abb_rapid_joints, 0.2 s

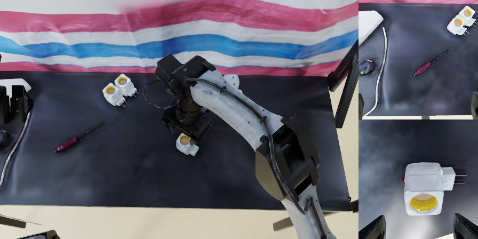R joints 41 132 117 -78 -13 74, 302 5 77, -19 13 -97, -55 -84 0, 61. L joints 14 78 99 -84 7 12, 278 356 310, 47 -1 -88, 0 -100 1, 98. Camera 1 -8 877, 39 3 -92, 2 -100 -2
T_ROB_R: MoveAbsJ [41.2,132.0,116.9,-78.4,-13.0,73.9], vmax, fine, tool0;
T_ROB_R: g_MoveTo 61.5;
T_ROB_L: MoveAbsJ [13.8,77.7,98.6,-83.8,6.9,11.7], vmax, fine, tool0;
T_ROB_L: g_MoveTo 98.2;

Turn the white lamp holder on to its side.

T_ROB_R: MoveAbsJ [40.1,133.7,114.2,-76.0,-15.5,71.6], vmax, fine, tool0;
T_ROB_R: g_MoveTo 61.1;
